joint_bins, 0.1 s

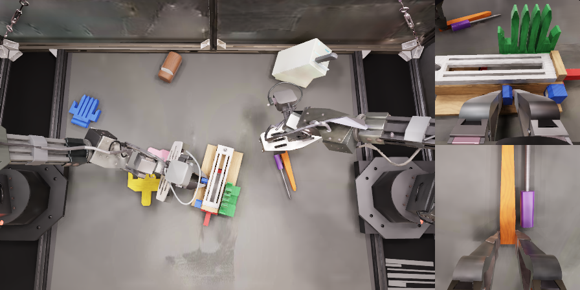R joints -26 10 37 -2 43 52, 132 -192 12, 1 1 -100, -24 97 1, 17. L joints 16 21 45 49 -37 -21, 41 25 26, -23 -80 -56, -96 28 -1, 12. Camera -3 0 769, 18 -2 -98, 0 -100 2

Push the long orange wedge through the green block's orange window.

128 125 127 128 132 128 0 128 128 128 128 128 128 0
